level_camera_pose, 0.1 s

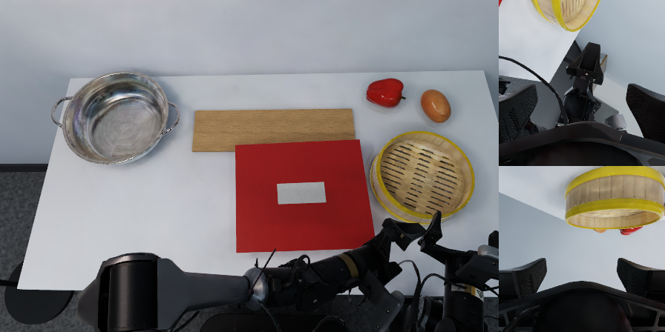R 377 698 152, 37 29 88, -92 1 38, 98. L 245 664 105, 88 37 30, 18 -84 51, 99. Camera 854, -5 92 38, 100 5 0
R594675288537529588408501538098 L561666276588537530518416551099

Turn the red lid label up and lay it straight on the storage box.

done
